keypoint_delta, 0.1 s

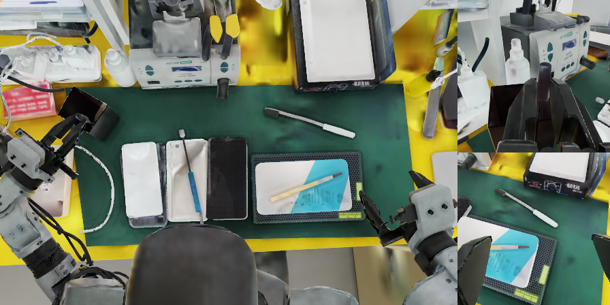R 273 671 30, -30 59 75, 94 4 35, 82. L -227 719 139, 64 5 77, 77 1 -64, 10. Camera 854, 3 99 12, 100 -3 0

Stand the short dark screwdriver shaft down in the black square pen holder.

R500500500 L501508499492502506508502493
